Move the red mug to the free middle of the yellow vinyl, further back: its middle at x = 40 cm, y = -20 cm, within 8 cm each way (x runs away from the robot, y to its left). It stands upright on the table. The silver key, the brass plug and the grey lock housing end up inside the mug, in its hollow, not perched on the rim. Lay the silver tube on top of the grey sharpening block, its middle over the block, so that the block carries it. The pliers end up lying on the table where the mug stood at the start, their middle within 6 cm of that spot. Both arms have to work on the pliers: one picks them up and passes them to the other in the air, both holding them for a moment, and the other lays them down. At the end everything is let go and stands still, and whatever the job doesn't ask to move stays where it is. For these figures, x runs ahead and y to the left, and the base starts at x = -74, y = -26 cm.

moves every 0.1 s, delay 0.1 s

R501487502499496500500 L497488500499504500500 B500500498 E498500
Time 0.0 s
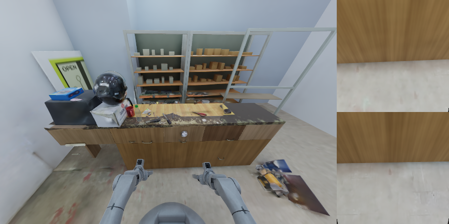C533 R566716350500587549600499502119e556608233 L452712355500585552600500501119e441608235 E500533

R503474504498493500500 L494475501498507501500
R506458507498489499500 L489460503497511501500
R507448509498486499500 L487451504497514501500
R508443510498485499500 L483446505497515502500
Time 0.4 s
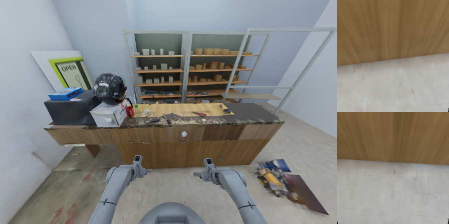C533 R566705351494589546599499513119e564608234 L450701354505587549599500489119e432606237 E500533

R509443510497485498500 L483446504497516503500
R510444510500485499500 L483445505497516503500
R508464509499492498500 L488466505498509502500
R510465507497492497500e585467536 L479466505497508505500e435441536
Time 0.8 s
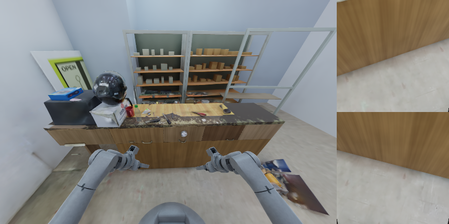C533 R568684353485589542595500533119e583607242 L448681355516589544595498468119e411596245 E500533

R512453506495489496500e596449549 L481456504496511505500e436427543
R519435509495485495500e599435557 L475439506496515505500e438413545
R524422509495482495500e595422559 L473430508496517506500e448406543
R526436509497487495500e573432545 L473451511499510506500e470433528
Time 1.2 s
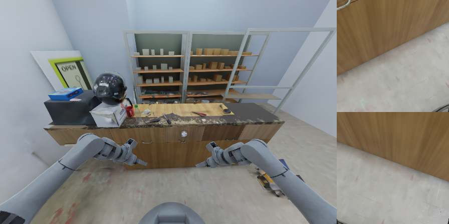C533 R565674354479591536590503544119e604597252 L447667354521591535589497454119e392576256 E500533

R529436513499489494500e555434538 L479456513501508504500
R524439515500490495491 L494454505498509502491
R515437514500491497491 L493443507499508503491
R512439510499493497482 L492438512500506503482
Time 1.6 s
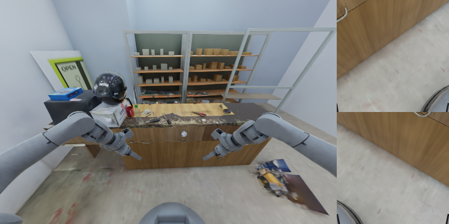C533 R572651356478593529581501558112e624574266 L442649355522593528582498442112e384552266 E500533

R513437512500494497488 L493438511500506503487e496437516
R514433515502495497481 L494433516502505503481
R513431516502495497488 L497428520504504503488
R512428517502495498481 L501426519504505502482
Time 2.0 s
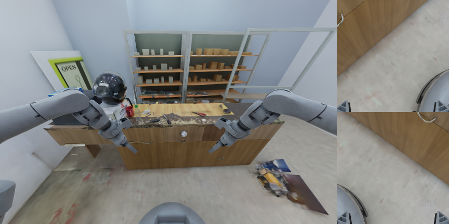C533 R575632355478595522576502565087e631554274 L442632353522595522577497436085e383531272 E500533

R510420518503495498488e506433512 L503420519503505502489e507431510
R510433518504496498481e504447508 L503435516503504501482e506445505
R510424517503496498488e502440506 L503426516503504502488e510438504
R511414516503495498494e499433505 L505418516503505502494e515429501
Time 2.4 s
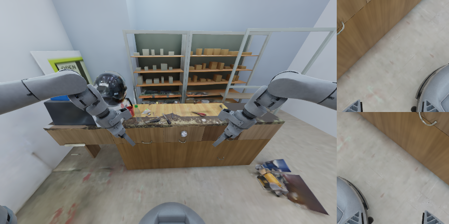C533 R576620355478596518572503569061e632539278 L443618354521596519573497432060e384515276 E500533

R510426516504496498488e499444502 L503432516504504502489e513442498
R512419516504495498488e497440502 L502428516504505502489e516442496
R513412516503494497494e495439502 L504423518504505502494e520443495
R509429516504496498488e495453501 L504446516504503501488
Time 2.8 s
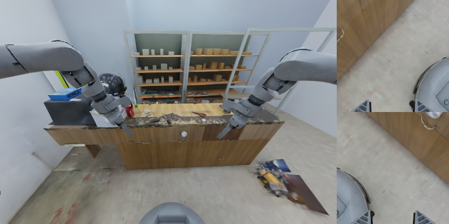C533 R579603356479597515568504573045e632525280 L444598356521596516569497428045e389497277 E500533

R506432516505496498488e494459501 L503456509502503502488
R506438510502495498494 L504454502499504502494
R503459508502496499500 L504464505501503501500
R500482506 L501485504
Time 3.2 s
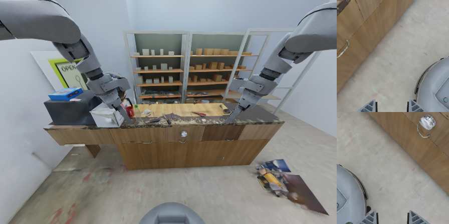C532 R581580359480597515564501577032e630510280 L446579359520597516565499424032e395484277 E500533

R500497502 L499498501
R500499502
hold
hold
hold
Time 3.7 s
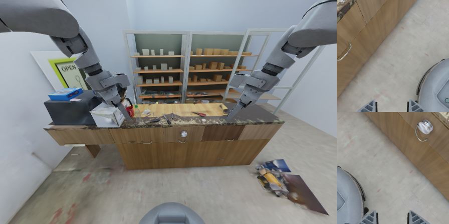C532 R581578360480597516564500577032e629508281 L446577359520597517565500424032e396483276 E500533

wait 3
B505499500
B510499500
B515498500
B519497500
B521496500
B521496500
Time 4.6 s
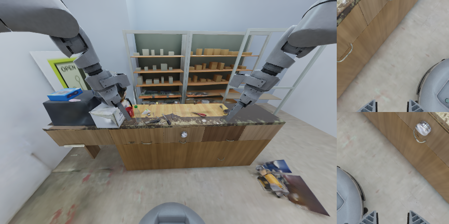C532 R586579357480597516564500577032e634509276 L451578356520596517565500424032e400484273 E500533

B522495500
B522495500
B522495500
B522495500
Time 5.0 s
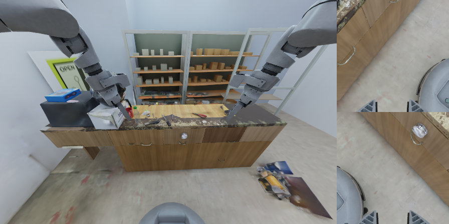C532 R579577354480597517564500577032e627507273 L444577353520596517565500424032e393482270 E500533

B522495500
B522495500
B522495500
B522495500
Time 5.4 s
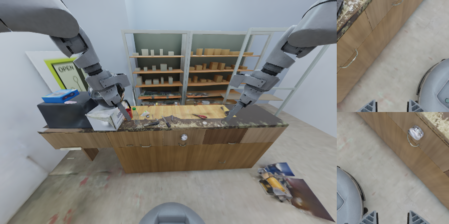C533 R581579358480597517564500577032e628509277 L446578358520596517564500423032e395484276 E500533

B521495500
B521495500
B521495500
B522495500
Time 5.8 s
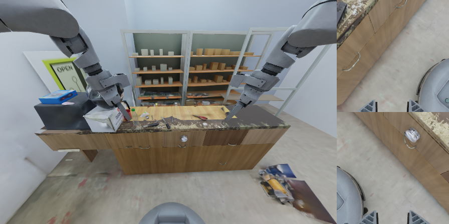C532 R580577356480597517564500577032e627508276 L444577357520596517564500424032e393482274 E500533

B522495500
B522495500
B522496500
B522496500
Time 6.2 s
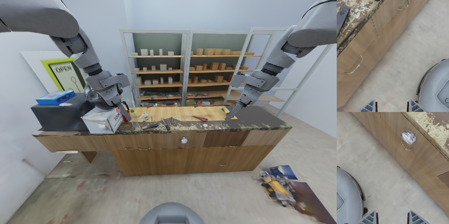C532 R577576360480597516562500578032e626506280 L441575357520596517566500425032e392481273 E500533

B522496500
B522495500
B522495500
B522495500
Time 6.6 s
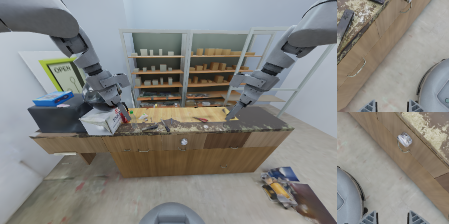C532 R577576359480597517564500577032e624507278 L441576358520596517565500424032e391481275 E500533

B522495500
B522495500
B522495500
B522495500
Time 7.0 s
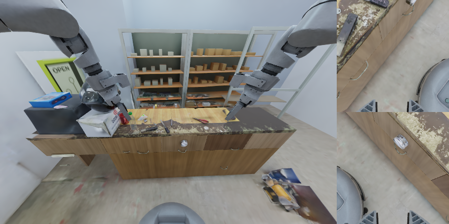C533 R582578354480597517565500576032e629509273 L447578355520596517564500423032e395483273 E500533

B522495500
B522495500
B522495500
B521495500
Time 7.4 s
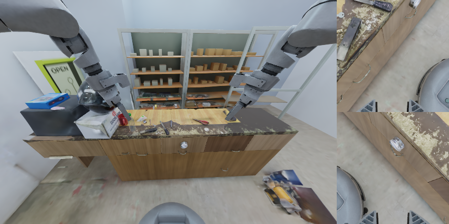C533 R581578359480597517564500577032e629508279 L446578359520596517565500424032e395483276 E500533

B521495500
B521495500
B522495500
B522495500
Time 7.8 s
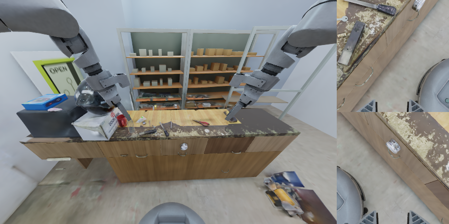C532 R581576357480597517564500577032e628506276 L446576357520596517565500424032e395481274 E500533

B522495500
B522495500
B522495500
B522495500
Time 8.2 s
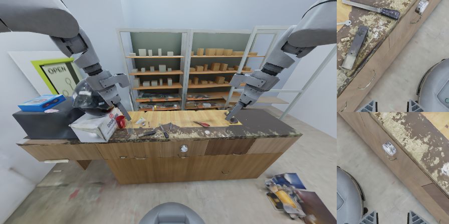C532 R580578357480597517564500577032e628508277 L445578357520596517565500424032e394483274 E500533

B522495500
B522495500
B522495500
B522495500
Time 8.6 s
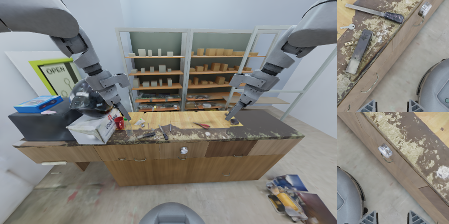C533 R580578359480597516564500577032e628509278 L445578358520596517565500424032e394483275 E500533

B522495500
B522495500
B522495500
B522495500
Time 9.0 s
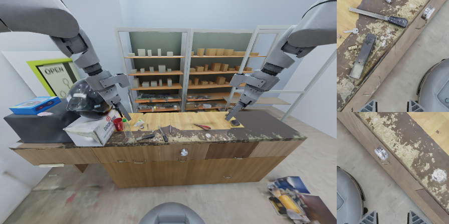C532 R576575359480597517564500577032e623506278 L440575358520596517565500424032e389480276 E500533

B522496500
B521496500
B521496500
B521495500
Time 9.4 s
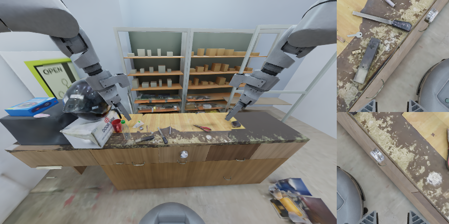C533 R581579357480597517564500577032e628510277 L446579357520596517564500424032e395484275 E500533

B522495500
B522495500
B522495500
B522495500
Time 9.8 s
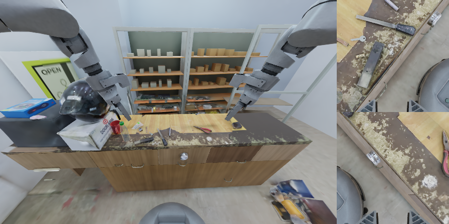C532 R581577357480597517565500576032e627508275 L445577358520596517564500423032e393482276 E500533

B522495500
B522495500
B522495500
B522495500
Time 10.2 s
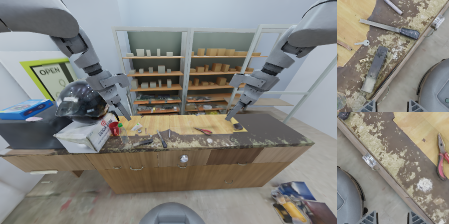C533 R581578358480597516564500577032e629509277 L446578357520596517565500424032e395483273 E500533

B522495500
B522495500
B522495500
B522495500
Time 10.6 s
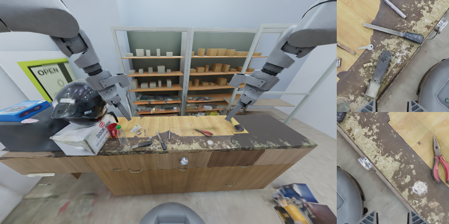C533 R583580356480597517565500576032e630511275 L448580357520596517564500423032e396485274 E500533

B522495500
B522495500
B522495500
B522495500
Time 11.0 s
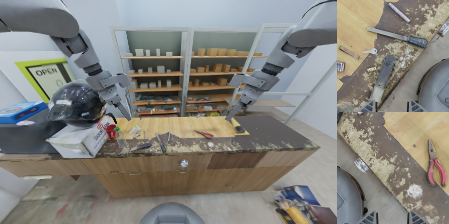C533 R581579360480597517564500577032e629510280 L446579360520596517565500424032e395484277 E500533

B521495500
B521495500
B521495500
B522495500
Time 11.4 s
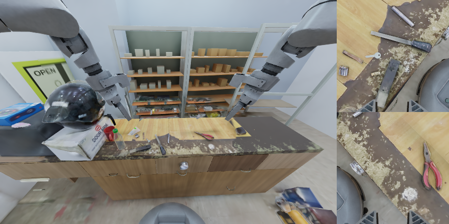C533 R583577356480597516563500577032e631508276 L448577355520596517565500424032e398482272 E500533

B522495500
B522495500
B522495500
B522495500
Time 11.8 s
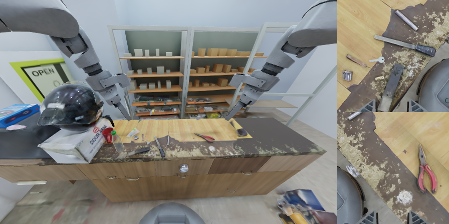C533 R582579360480597516563500577032e630510280 L446579358520596517565500424032e396484275 E500533

B522495500
B522495500
B522495500
B522495500
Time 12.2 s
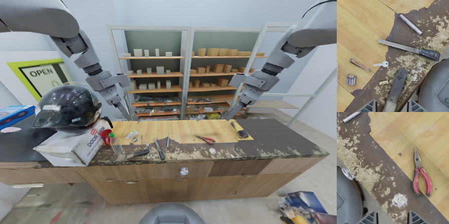C533 R579579357480597517565500576032e626510276 L444579358520596517564500423032e392484276 E500533

B522496500
B522496500
B522496500
B522495500
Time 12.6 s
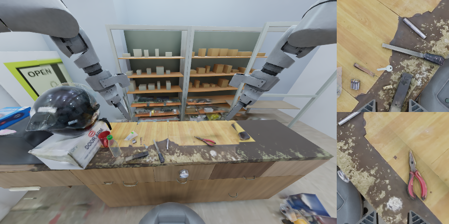C533 R582577355480597517565500576032e629507274 L447576356520596517564500423032e395481274 E500533

B522495500
B522495500
B517496500
B512496500
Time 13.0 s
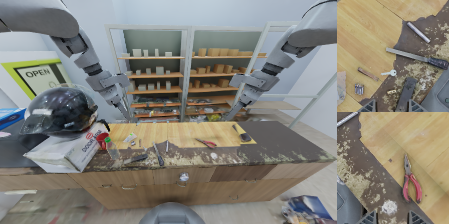C532 R582578357480597517564500577032e629508276 L447578357520596517564500423032e396483275 E500533

B507497500
hold
hold
hold
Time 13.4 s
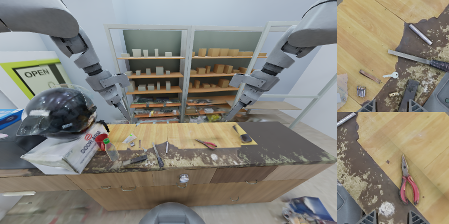C533 R581580356480597517564500577032e629510275 L446579355520596517565500424032e395485272 E500533

hold
L495505502501496501500
L491508504502492501500
L488508505503489500500
L488508505503489500500
L487509505503489500500e500496493
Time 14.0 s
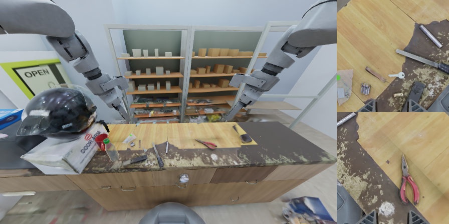C533 R581580356480597517564500577032e629510275 L443583356518596522573502432032e395485271 E500533

L490506504502492500500e504491494
L493498510504492501500
L492503508503491501500
L489507507503490500500
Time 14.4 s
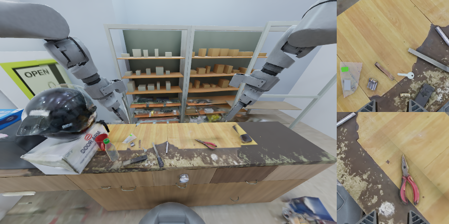C533 R581580356480597517564500577032e629510275 L439586357514596526581504442032e395483269 E500533

L492505505503492500500
L493505505503492500500e504491493
L492507505503491500500e505489494
L491501509504490501500
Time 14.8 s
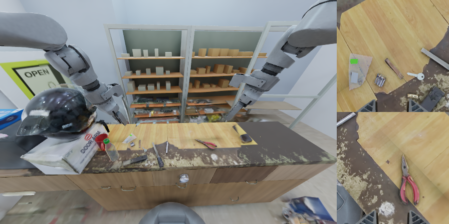C533 R581580356480597517564500577032e629510275 L435591358510595530588505453032e394483267 E500533

L494501506503493500500
L493505505503493500500
L493508504503491500500
L492509504503490500500
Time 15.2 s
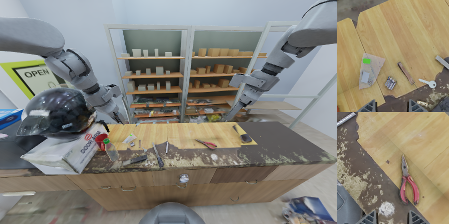C533 R581580356480597517564500577032e629510275 L431592361505594535593508464032e394482266 E500533

L494506503502492500500
L494506504502492500500
L492508504502491500500e492513500
L491509504503490500500e490516499
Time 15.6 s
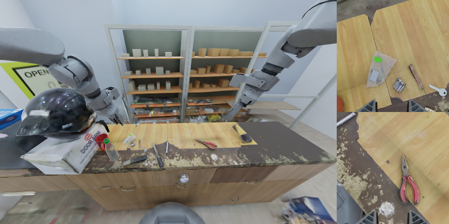C533 R581580356480597517564500577032e629510275 L428595363500592538597509477032e393484265 E500533

L495510501501492499500
L495509501501492499500
L492510503502491500500
L491511503502490500500
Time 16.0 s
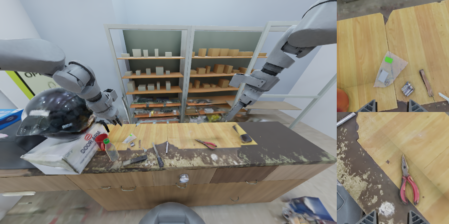C533 R581580356480597517564500577032e629510275 L424598364495591541599510490032e391487265 E500533

L494509502502492500500
L494509502502492500500
L493510502502491499500
L491512502502490499500
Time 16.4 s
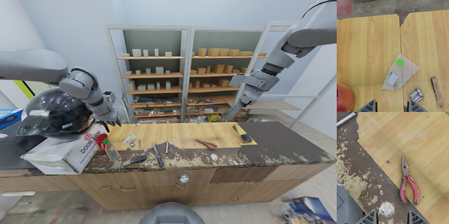C533 R581580356480597517564500577032e629510275 L420601366490590543599510502032e390490265 E500533

L494509501501492500500e503497504
L494510501501492500500e505494506
L491509503502491500500
L490510503502489500500
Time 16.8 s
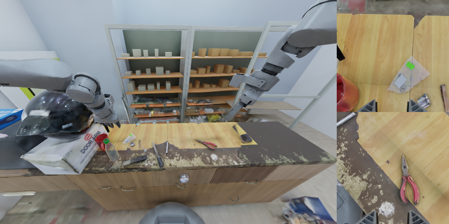C533 R581580356480597517564500577032e629510275 L417605367484589544598510515032e390490267 E500533

L494509501501492500500
L494509501501493500500
L492510502502491500500e506497509
L491511503502489500500e507496512
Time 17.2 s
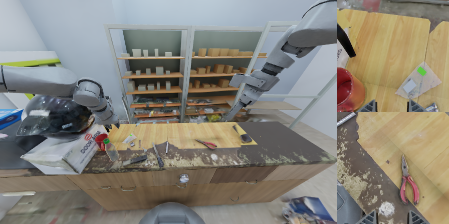C533 R581580356480597517564500577032e629510275 L413608368479587544596509528032e390491269 E500533

L494508502502492500500
L494509501502492500500
L492511502502491500500
L490512503502490500500e509499516
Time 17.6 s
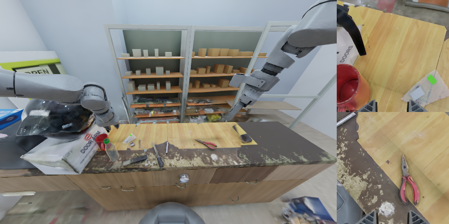C533 R581580356480597517564500577032e629510275 L410611370473586544591508540032e392491273 E500533

L493510500501492500500e510495514
L492508502501492501500
L492510502501491501500
L490513502502490500500
